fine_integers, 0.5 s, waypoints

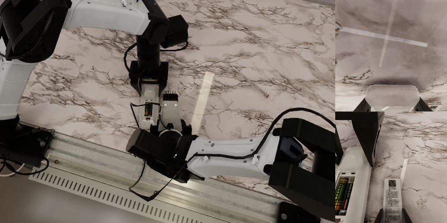R 165 14 22, 77 21 -60, 28 -96 2, 22. L 231 95 15, -33 -10 -94, 24 -97 2, 51. Camera -101 -39 701, 39 9 -92, 28 -96 2
16513,1434,2209,-26851,-3908,-13490,2220,23103,9454,1514,30135,3659,-5328,5093

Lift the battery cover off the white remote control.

16868,572,1551,-26740,-3764,-13788,1482,22662,10084,990,30472,3513,-5495,2992
